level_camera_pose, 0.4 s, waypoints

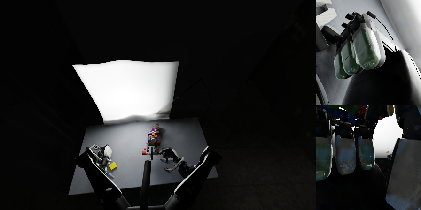R 33 1013 308, -73 -67 8, 14 -27 -95, 26, tips 44 96 65, 48 48 73, 19 76 -1, 32 72 -13, 47 73 -29. L -514 1188 391, -67 71 22, 33 1 94, 14, tips 15 -91 64, 20 -53 70, 9 -76 -4, 27 -74 -14, 44 -77 -30. Camera 1200, 1 78 63, 100 -1 0
R508753327427433508514473405026t500500500i500500500m500500500r500500500l500500500 L372797348433571522533501594014t500500500i500500500m500500500r500500500l500500500

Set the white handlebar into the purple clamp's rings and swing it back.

R501749327409459491523470407031t500499500i500501500 L375771343425555536555523580000
